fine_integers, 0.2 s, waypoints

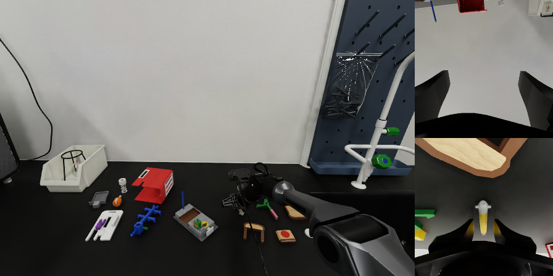R 577 -131 23, 56 17 -81, -27 96 1, 31. L 184 295 169, 99 -11 -3, 11 99 9, 86. Camera -1 -16 531, 92 0 -39, 0 -100 0
57704,-13137,2322,-3385,25051,1266,3085,18406,29497,16856,1605,15878,-89,8560

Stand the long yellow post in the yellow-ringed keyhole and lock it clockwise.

57704,-13137,2122,-3368,25032,1260,2937,18407,29494,16854,1603,15878,-93,8560
